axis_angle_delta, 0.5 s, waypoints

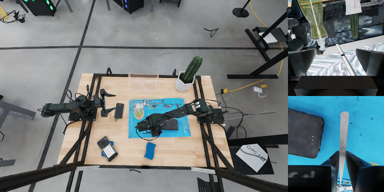R -75 -35 51, 18 5 -98, -25 97 0, 9. L 35 220 192, 16 -99 0, 97 15 16, 80. Camera -247 24 929, 41 0 -91, 2 -100 1

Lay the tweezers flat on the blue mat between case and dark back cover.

right position: 0.7 0.6 -2.1; rotation: 0.00 0.00 -1.00 2.5; gripper: 0.0
left position: 0.0 0.0 0.0
